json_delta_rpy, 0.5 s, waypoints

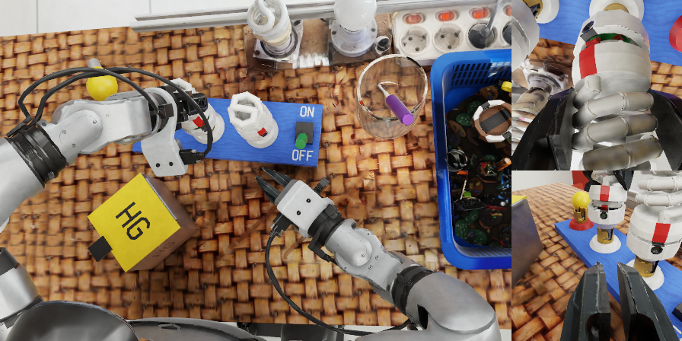R 249 -72 96, 60 78 -18, 79 -61 -1, 9. L 355 48 118, 36 -12 -93, -6 99 -15, 52. Camera 145 -202 853, 15 19 -97, 4 -98 -18

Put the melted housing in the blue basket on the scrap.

{"right": {"position": {"x": -0.2, "y": 0.0, "z": -0.2}, "rotation": {"roll": 0.0, "pitch": 0.1, "yaw": 0.0}, "grip": 0.11}, "left": {"position": {"x": -9.7, "y": -4.0, "z": -9.5}, "rotation": {"roll": 8.0, "pitch": -8.0, "yaw": -0.4}, "grip": 0.51}}
